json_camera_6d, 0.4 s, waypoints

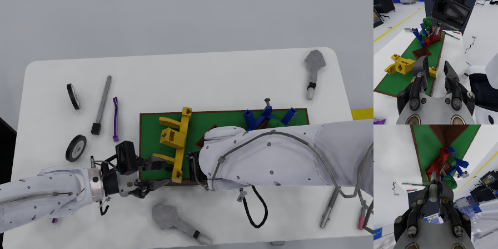R 144 75 864, 29 6 96, -10 -99 9, 17. L -51 113 877, 96 -15 23, 23 89 -39, 34. Camera 1019, 0 -39 -92
{"right": {"position": [0.144, 0.075, 0.864], "rotation": [-0.952, 0.121, 0.280, -0.099, -0.991, 0.091], "gripper": 0.017}, "left": {"position": [-0.051, 0.113, 0.877], "rotation": [0.149, -0.427, -0.892, 0.232, 0.892, -0.389], "gripper": 0.034}}

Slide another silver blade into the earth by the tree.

{"right": {"position": [0.146, 0.076, 0.874], "rotation": [-0.952, 0.121, 0.280, -0.099, -0.991, 0.091], "gripper": 0.000}, "left": {"position": [-0.051, 0.113, 0.877], "rotation": [0.150, -0.428, -0.891, 0.232, 0.891, -0.389], "gripper": 0.035}}
